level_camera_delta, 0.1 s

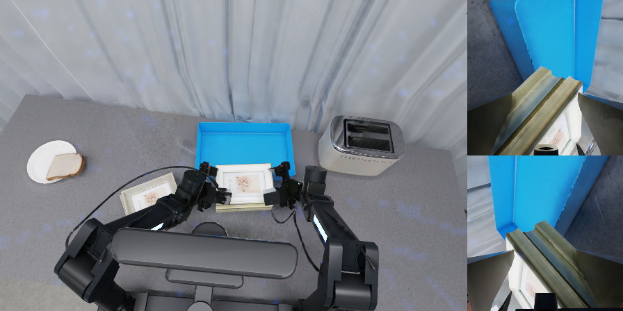R 148 858 334, -51 65 56, 22 73 -64, 73. L -53 860 333, 42 66 62, 17 -73 66, 73. Camera 1000, 1 90 44, 100 -2 0

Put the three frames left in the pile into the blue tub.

R452474530499485517499 L557462529501519485499
